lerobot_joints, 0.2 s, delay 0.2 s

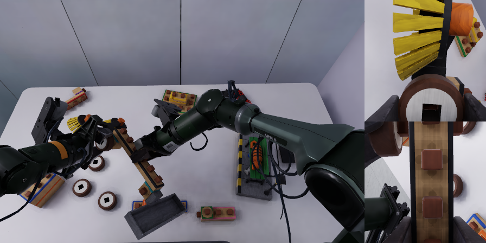R joints 35 108 -71 63 54 -33, 245 64 186, -19 76 -62, 42 -51 -75, 31. L joints -27 65 -36 6 21 -82, 279 162 203, 61 -33 -72, 51 -54 67, 51. Camera 2 -33 704, 55 -1 -83, -2 -100 0
{"right_j1.pos": 35.3, "right_j2.pos": 107.8, "right_j3.pos": -70.6, "right_j4.pos": 62.6, "right_j5.pos": 53.9, "right_j6.pos": -32.7, "right_grip.pos": 31, "left_j1.pos": -26.9, "left_j2.pos": 65.0, "left_j3.pos": -36.0, "left_j4.pos": 6.3, "left_j5.pos": 20.7, "left_j6.pos": -81.9, "left_grip.pos": 51}

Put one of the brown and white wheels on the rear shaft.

{"right_j1.pos": 35.3, "right_j2.pos": 107.8, "right_j3.pos": -70.6, "right_j4.pos": 62.5, "right_j5.pos": 53.8, "right_j6.pos": -32.8, "right_grip.pos": 0, "left_j1.pos": -27.3, "left_j2.pos": 65.3, "left_j3.pos": -36.0, "left_j4.pos": 6.9, "left_j5.pos": 20.3, "left_j6.pos": -82.2, "left_grip.pos": 10}
